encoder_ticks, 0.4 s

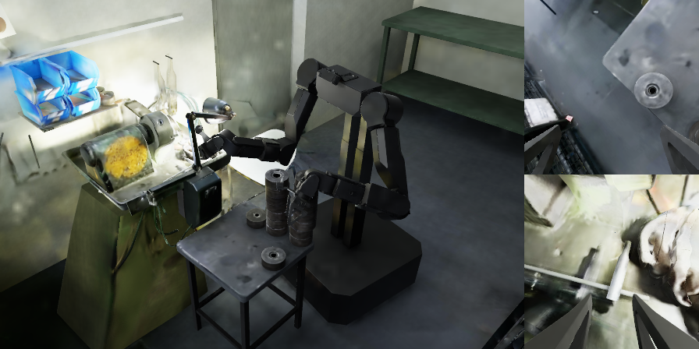R joints -33 -6 -4 -81 28 -53 72, 535 -318 263, 45 -59 -67, -85 -52 -12, 40. L joints 23 -36 -28 112 22 -5 -82, 446 235 256, 59 1 -81, -50 -77 -38, 99. Camera 1242 1261 1332, -45 -69 -56, -83 55 0
1678,1981,1997,1131,2371,1443,2863,40,2307,1640,1732,3318,2302,1995,1119,99

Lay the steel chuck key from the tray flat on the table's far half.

1633,2000,1959,1223,2359,1357,2831,40,2307,1640,1732,3318,2302,1995,1119,99
